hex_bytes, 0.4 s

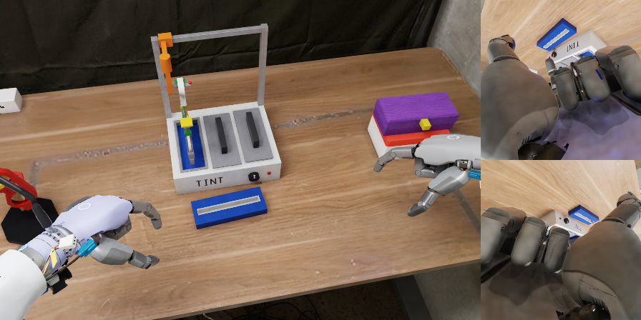R 304 698 462, -39 90 -17, 38 -1 -92, 93, tips -76 -107 229, -76 -218 230, -30 -142 132, -9 -145 128, 10 -152 121. L -152 684 344, 41 91 2, -3 0 100, 54, tips -62 141 217, -60 206 219, -24 158 120, -4 160 116, 15 165 107. Camera 885, 0 79 61, 100 0 0

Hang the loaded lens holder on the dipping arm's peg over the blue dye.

done
